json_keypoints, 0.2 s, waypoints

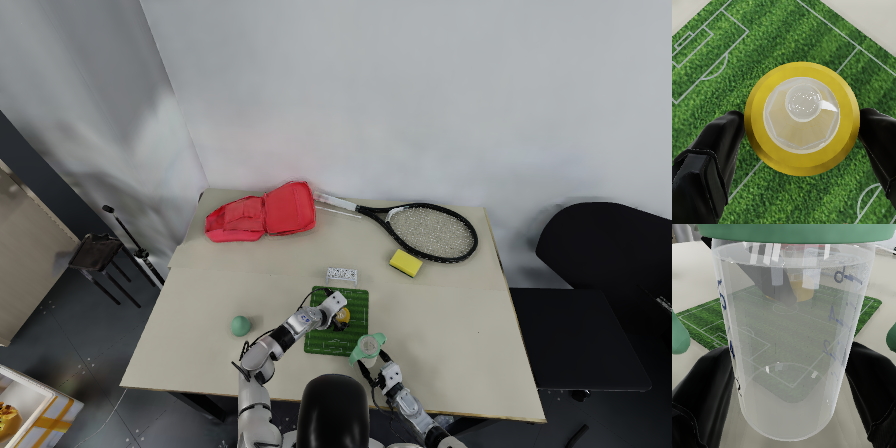R 274 -90 48, 78 62 -6, 62 -78 0, 59. L 393 2 40, 42 -51 -75, -76 -65 2, 60. Camera -45 6 1042, 63 2 -78, 6 -100 2
{"right": {"points": [180.1, -164.9, 55.7, 249.0, -59.3, 48.2, 298.3, -120.9, 48.2]}, "left": {"points": [343.6, 63.2, 130.5, 362.9, -23.9, 40.8, 424.0, 28.0, 39.3]}}

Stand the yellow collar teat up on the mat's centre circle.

{"right": {"points": [181.5, -167.3, 55.9, 264.1, -78.5, 48.2, 287.4, -108.3, 48.0]}, "left": {"points": [345.0, 64.7, 121.9, 380.5, -8.1, 31.2, 410.5, 17.5, 30.9]}}
